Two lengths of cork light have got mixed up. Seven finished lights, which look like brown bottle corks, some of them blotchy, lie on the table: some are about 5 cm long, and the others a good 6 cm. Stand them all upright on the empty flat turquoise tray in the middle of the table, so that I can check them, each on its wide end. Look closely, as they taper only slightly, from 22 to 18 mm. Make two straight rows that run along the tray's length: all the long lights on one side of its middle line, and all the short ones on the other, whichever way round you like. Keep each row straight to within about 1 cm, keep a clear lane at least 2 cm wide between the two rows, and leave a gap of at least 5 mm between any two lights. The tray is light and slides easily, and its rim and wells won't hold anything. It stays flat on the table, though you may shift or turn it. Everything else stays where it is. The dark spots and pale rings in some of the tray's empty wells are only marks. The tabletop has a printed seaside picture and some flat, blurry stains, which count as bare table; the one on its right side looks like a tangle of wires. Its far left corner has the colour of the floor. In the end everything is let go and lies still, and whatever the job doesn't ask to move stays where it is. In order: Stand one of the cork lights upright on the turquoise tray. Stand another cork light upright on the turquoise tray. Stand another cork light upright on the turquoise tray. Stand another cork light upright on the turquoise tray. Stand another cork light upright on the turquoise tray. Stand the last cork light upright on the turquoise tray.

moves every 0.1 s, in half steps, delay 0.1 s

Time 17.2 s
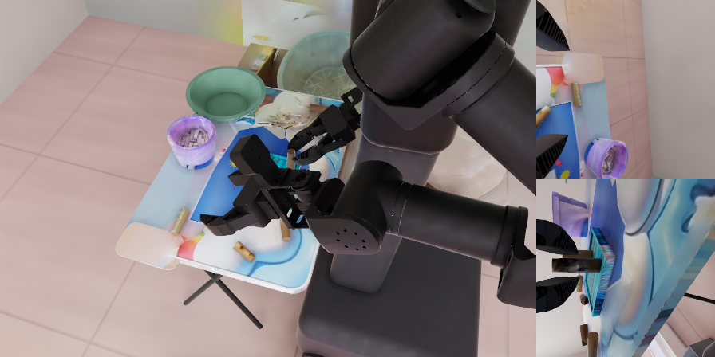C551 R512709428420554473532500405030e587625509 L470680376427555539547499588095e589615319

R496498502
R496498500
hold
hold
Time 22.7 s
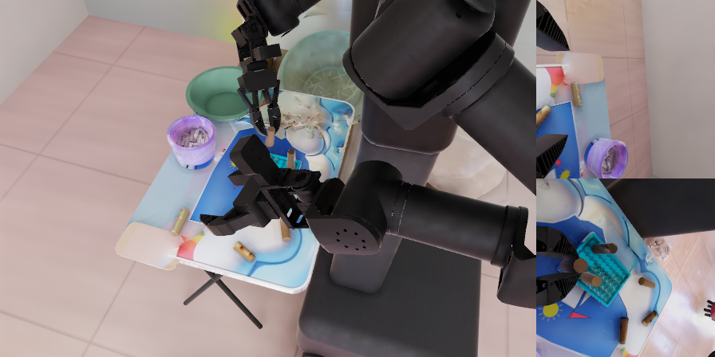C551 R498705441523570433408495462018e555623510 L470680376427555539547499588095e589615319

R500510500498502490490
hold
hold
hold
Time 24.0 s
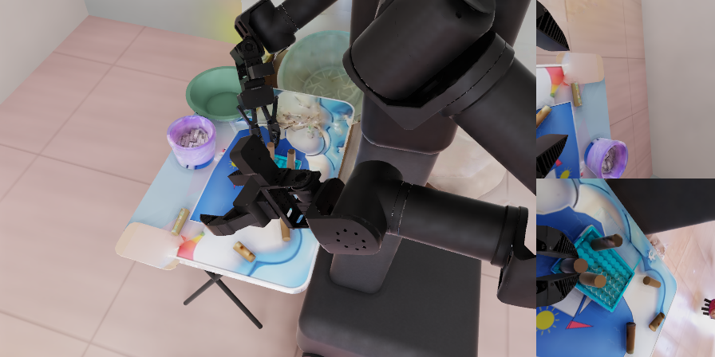C551 R499714438526568432407499464023e550628503 L470680376427555539547499588095e589615319

R504502498500498500507
hold
hold
hold
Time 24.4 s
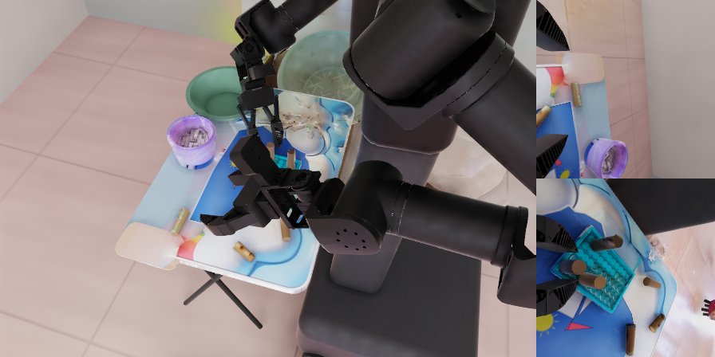C551 R499714438526568432407499463033e550628503 L470680376427555539547499588095e588615318

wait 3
R497482508 L496500511502510499460
R493466514 L493498523502518499460
R497452556 L473500547502538499460e413532433
R504444592500502500500 L461504574502558499472e368548421
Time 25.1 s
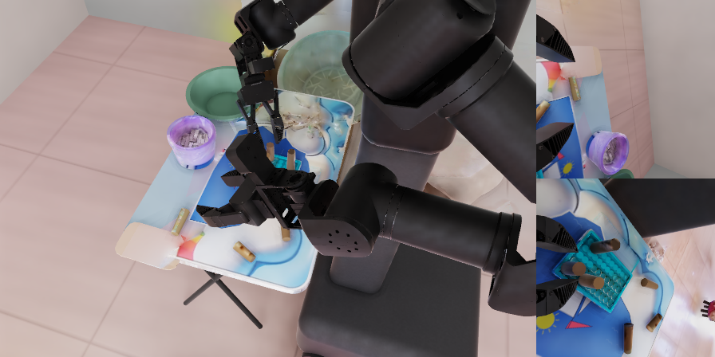C551 R499710441527568432407500462033e551626506 L469680380432556548556496583066e582617315

R510456611 L443514569495570504488
R511468604500502500500 L440526562494572505495
R509482575 L437544535485570507500
R502488549 L437556515482570508500
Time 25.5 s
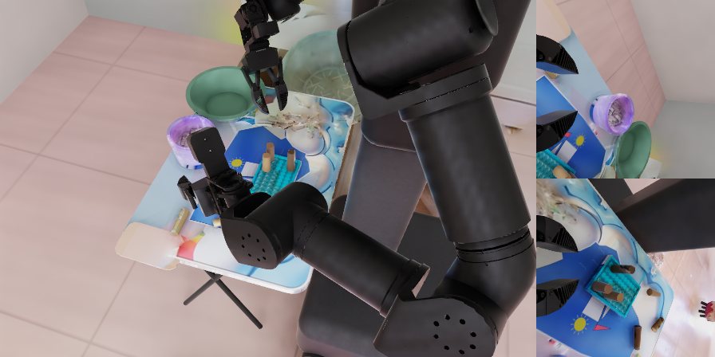C551 R502702461527568432407500463033e556620514 L461685394464557574589498545047e552625302

R502492519 L441570491476570506500
R500496509 L444580472470568502500
L451576465471558500500
L458570464475550498500
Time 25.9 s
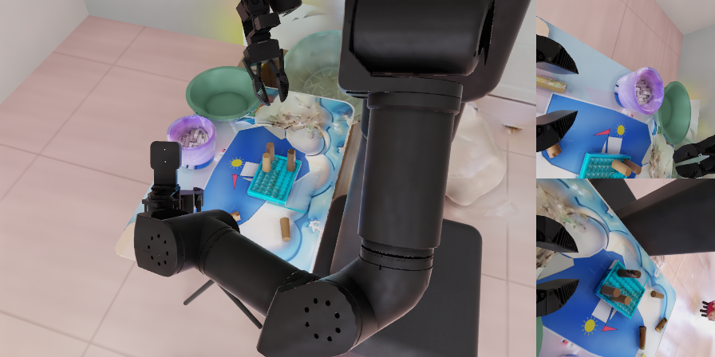C551 R503701465527568432407500463033e557618516 L452699392501570572600503495047e520626303

L473550479483534497500
L483530492490518498500
L495512498496508500500
L497504499
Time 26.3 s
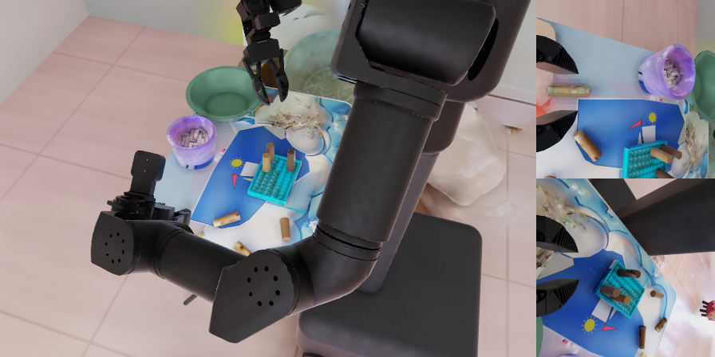C551 R502701465527568432407500464033e557618516 L448708388517577562596500473047e507627311

hold
hold
L501514502
L502530504
L502544504
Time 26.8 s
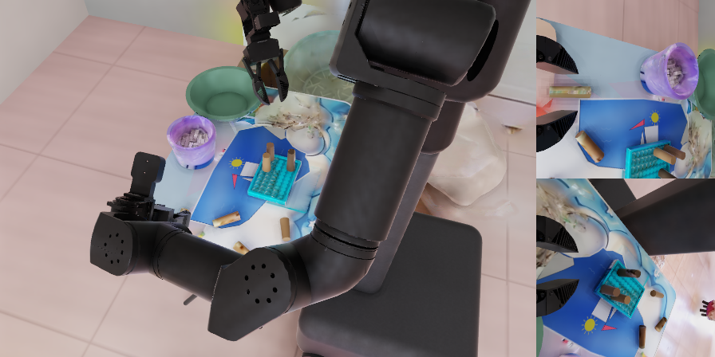C551 R502700465527568432407500464033e557618516 L448711388518577561596500472047e506628312

L501548502
L500540500
L500532500
L498520501500500500460
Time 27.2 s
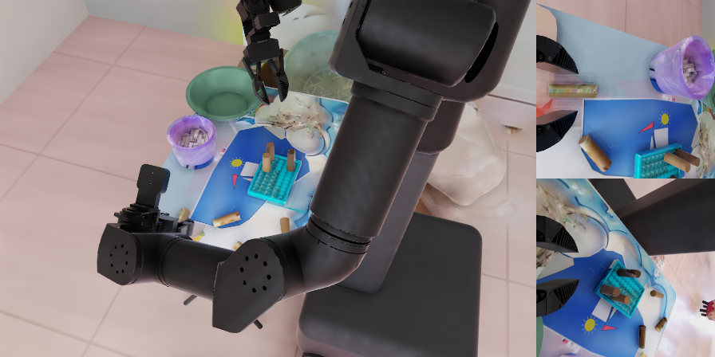C551 R502700465527568432407500464033e557618516 L448719388518577561596500472047e505630317

L498512501499500498460
L498504501500500500464
L501500502500500500484
L500500500500500500484
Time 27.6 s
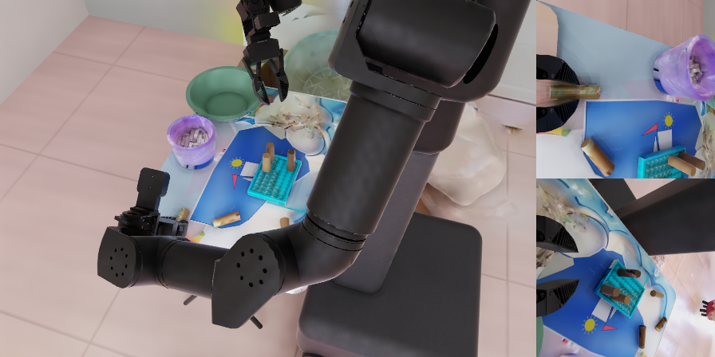C551 R502700465527568432407500464033e557618516 L448721389518577561596500472018e504631318

L502500499500500500484
L503486501501502502490
L503472501500502504490
L510462513504518529490
L526460528505534550490
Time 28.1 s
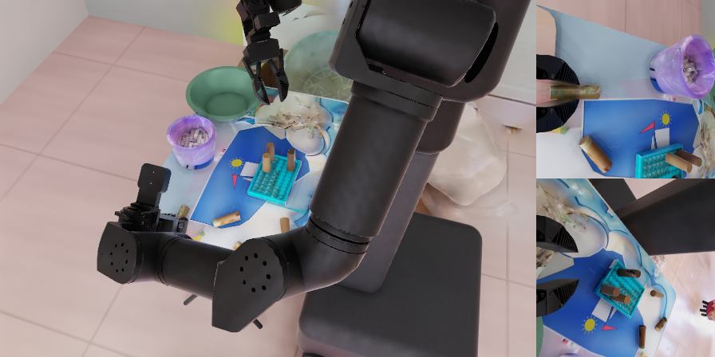C551 R502700465527568432407500464033e557618516 L448717389515578561595505469018e506630315

L547466536504544559490
L558468542503550562490
L565472539501552561490
L568472540499552562490
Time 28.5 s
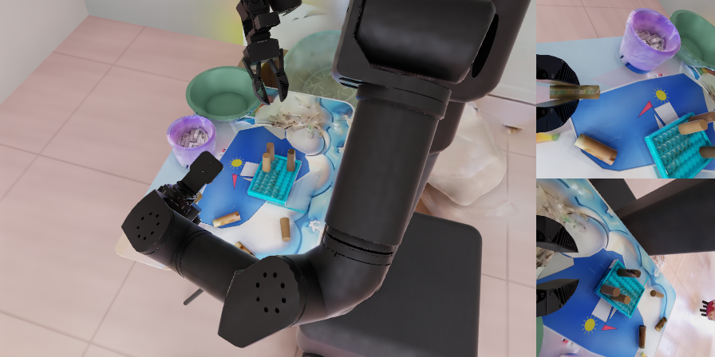C551 R502700465527568432407500464033e557618516 L455711396499580560569544443018e511626306

L574476537498552560490
L578476538498552560490
L581480534496554559490
L585480534495554557490
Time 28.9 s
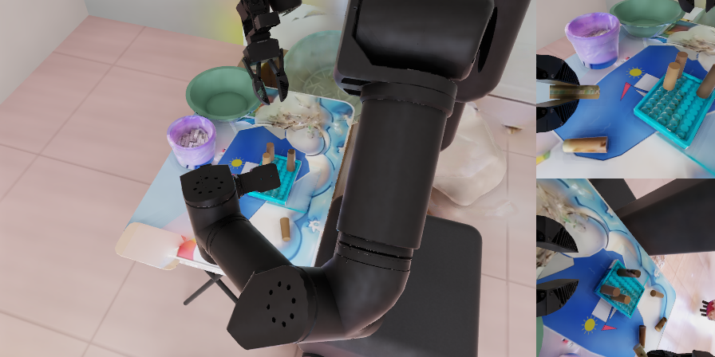C551 R502700465527568432407500464033e557618516 L468706403485578561516563424018e515621299

L587482533495554557490
L591484532493554558490
L594486530493554558490
L598488529492554556490
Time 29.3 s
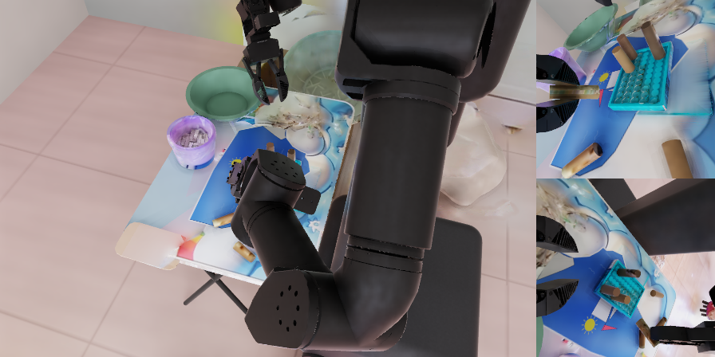C551 R502700465527568432407500464033e557618516 L484703409475572564458551425018e519619296

L601494525492552556490
L600498523492552556490
L589504522493546547490
L574506519493542543490
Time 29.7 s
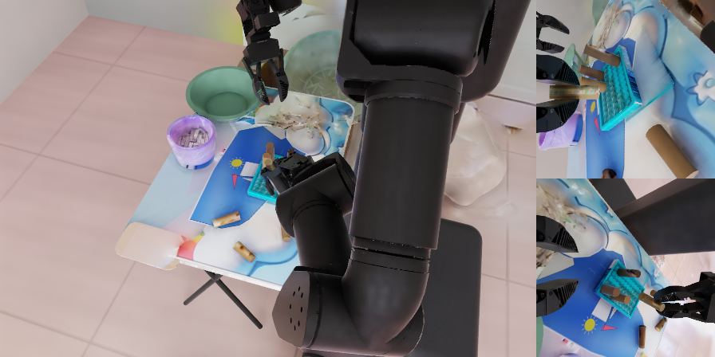C551 R502700465527568432407500464033e557618516 L502702414470565570417518448018e523620295

L544508515496528530490
L522510510498516516490
L504506505499508507490
hold
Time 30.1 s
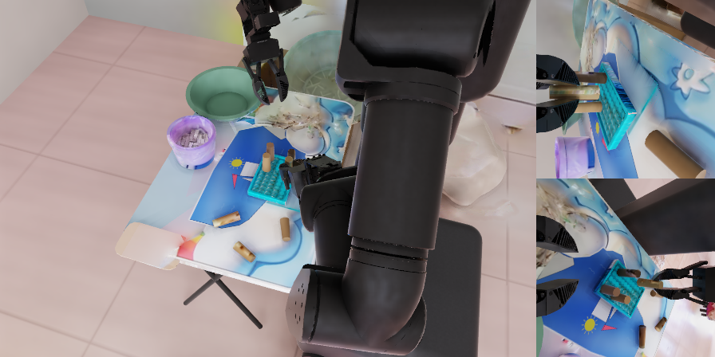C551 R502700465527568432407500464033e557618516 L510704416471562573407500464018e524622297

hold
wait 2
L497506508
L495514513
L495522513497498499490
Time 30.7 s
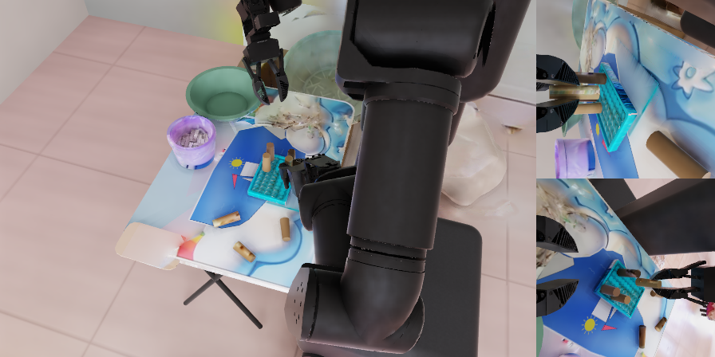C551 R502700465527568432407500464033e557618516 L510704418472561574407500464018e524623298

L494528511
L495524509
L495522504
L498514501498500501518
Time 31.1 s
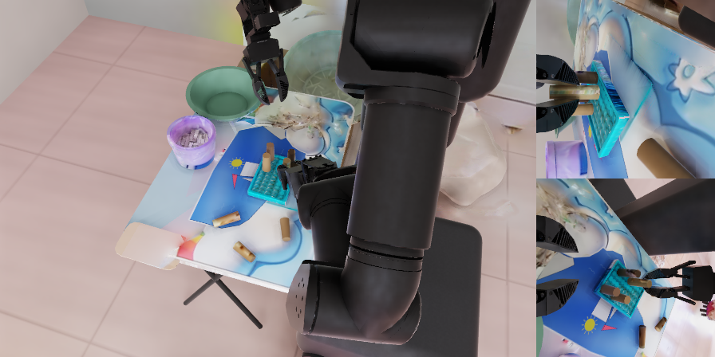C551 R502700465527568432407500464033e557618516 L509709420471562573407500464018e525626301

L497506499498500501518
L497502499500500500515
L498500501500500500506
hold
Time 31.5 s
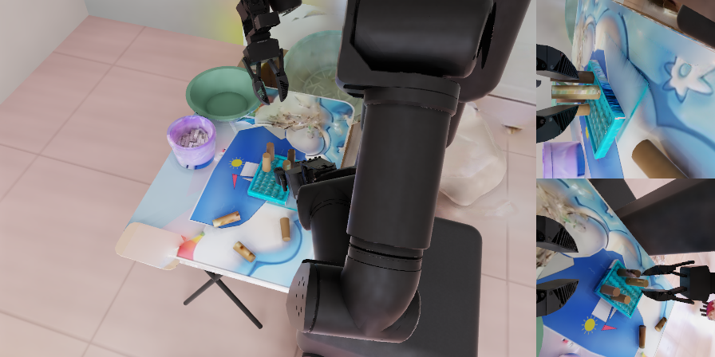C551 R502700465527568432407500464033e557618516 L509710420472563572407500464033e525627301

hold
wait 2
L501486493
L503472488
L504464450496510500500
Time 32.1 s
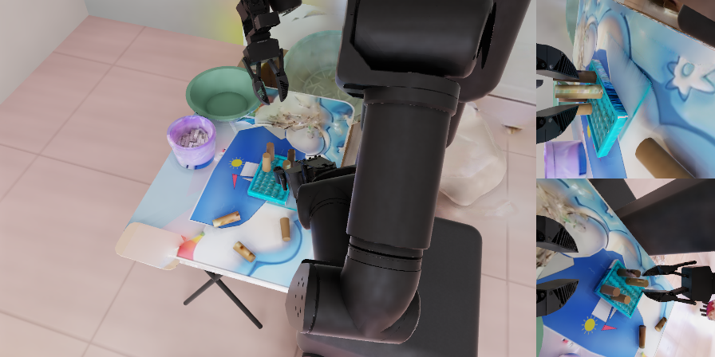C551 R502700465527568432407500464033e557618516 L509709419471563572407499464034e524624300

L505462417493518499500
L493478387488524499512
L492492379490528498512
L489510387491528500509
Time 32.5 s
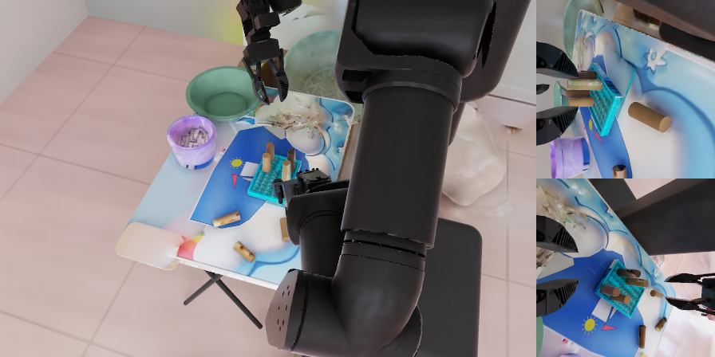C551 R502700465527568432407500464033e557618516 L509703402483567573403499477040e518610289

L488522398491526500500
L493528435493518499500
L491530465494510501500
L498514490
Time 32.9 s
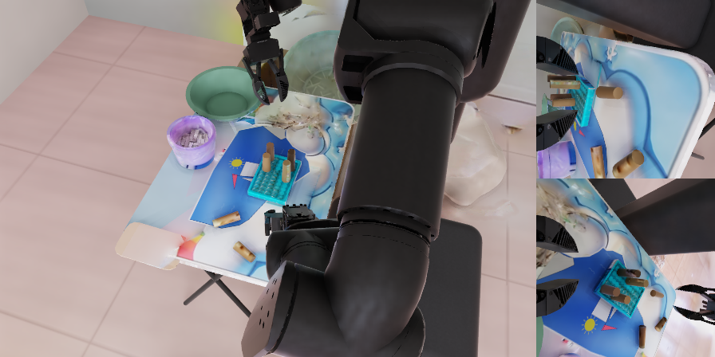C551 R502700465527568432407500464033e557618516 L508707386495570571400500493045e515598284

L497504497
hold
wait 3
L501516502
L502530504500498500500
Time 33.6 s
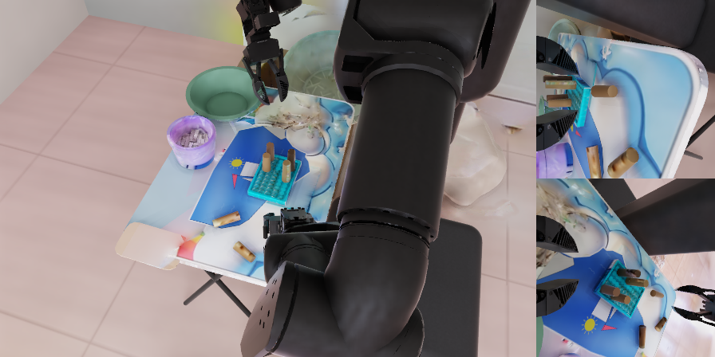C551 R502700465527568432407500464033e557618516 L507708385495571571400499494045e515600285

L502542504
L503550503
L504542500499498498500
L505532498
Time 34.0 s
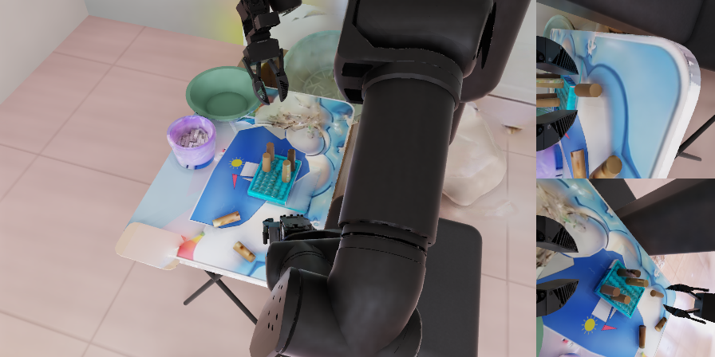C551 R502700465527568432407500464033e557618516 L507716387494570571400499493045e517606287

L505522498500498500460
L505514498500500500460
L505506496499500498465
L503504497499500498483
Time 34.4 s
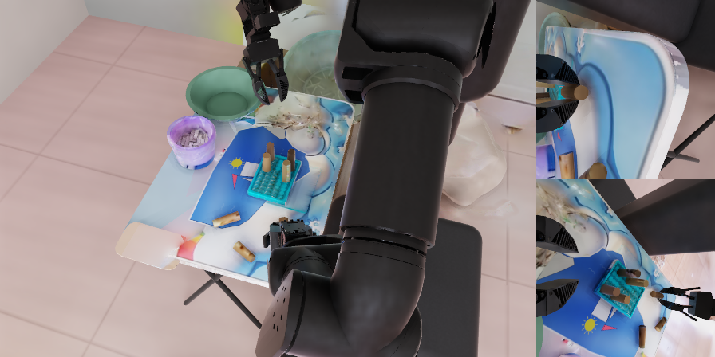C551 R502700465527568432407500464033e557618516 L507720387494570571400499492018e518609289

L503502497500500500483
L501502497500500500483
hold
L504502498
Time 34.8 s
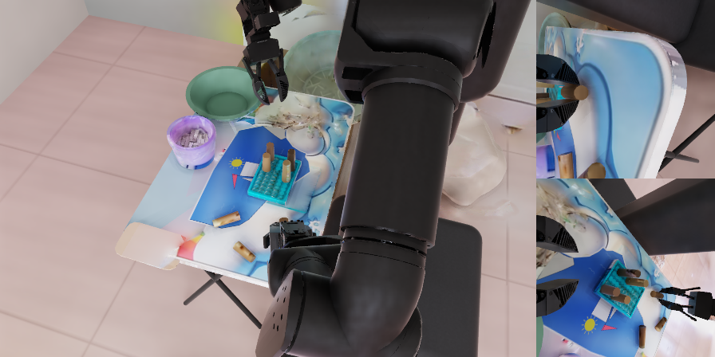C551 R502700465527568432407500464033e557618516 L507720386494570571400499492018e518609289

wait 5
L502486499499498498490
L500472500498498496490
L475458522494482481490
L451452543490464463490
L436448563490458458490
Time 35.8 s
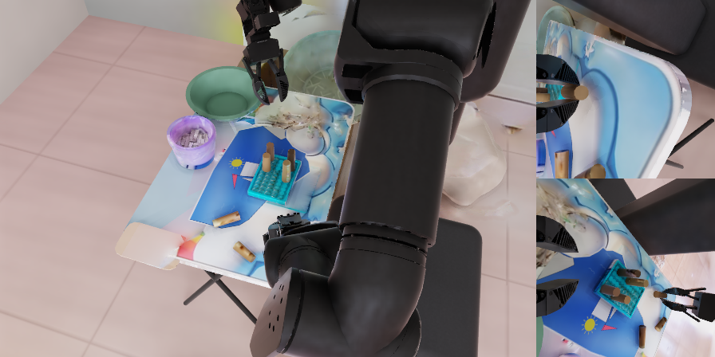C551 R502700465527568432407500464033e557618516 L508717386496574567401508485018e517607288

L433456567489456455490
L437462565489454455490
L438466558487454456490
L446474550484456455490
